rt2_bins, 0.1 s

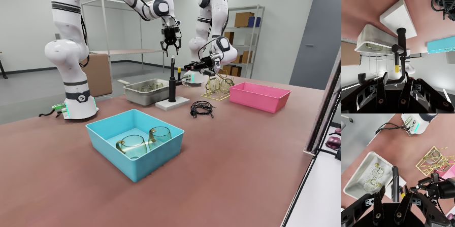R 112 82 313, 10 9 -99, 72 68 14, 64. L 236 95 239, -53 -82 -23, 84 -55 3, 54. Camera 990 -823 429, -64 65 -40, 71 70 1

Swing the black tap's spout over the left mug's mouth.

0 128 128 123 128 128 128 69 128 128 128 128 128 128 97
